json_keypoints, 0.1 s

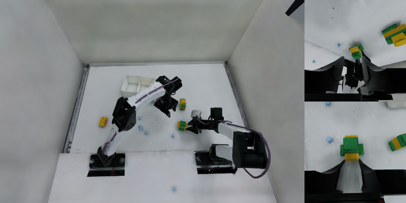R 190 -179 38, 25 87 -43, 96 -28 -1, 28. L 248 -69 124, -4 -7 -100, 75 -66 2, 48. Camera -172 40 961, 51 0 -86, -2 -100 -1
{"right": {"points": [160.5, -283.5, 89.8, 167.2, -172.7, 38.2, 213.7, -186.3, 37.8]}, "left": {"points": [253.0, -59.9, 244.0, 273.8, -90.9, 125.0, 223.2, -46.3, 123.7]}}

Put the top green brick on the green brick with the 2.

{"right": {"points": [164.7, -276.1, 101.9, 192.5, -171.1, 50.0, 211.2, -178.1, 49.7]}, "left": {"points": [252.9, -91.8, 237.8, 270.3, -124.5, 118.7, 213.8, -86.4, 119.5]}}
